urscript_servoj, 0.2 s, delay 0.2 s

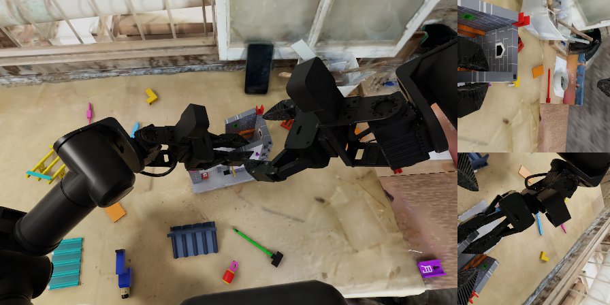R joints -82 -56 47 -126 -125 70 -28, 384 -36 274, 37 63 -69, 87 -49 1, 95. L joints -45 43 -41 -125 48 54 -31, 420 -50 143, 15 -85 -50, -98 -18 0, 14. Camera 164 16 718, 40 -3 -91, -7 -100 0
servoj([-1.4341, -0.9849, 0.8268, -2.2063, -2.1835, 1.2263, -0.4872]) # right
rq_move(0) # right
servoj([-0.7816, 0.7428, -0.7069, -2.1751, 0.8354, 0.9432, -0.5363]) # left
rq_move(217) # left

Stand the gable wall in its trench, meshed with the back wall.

servoj([-0.7841, 0.7150, -0.7203, -2.1666, 0.8234, 0.9398, -0.5201]) # left
rq_move(255) # left
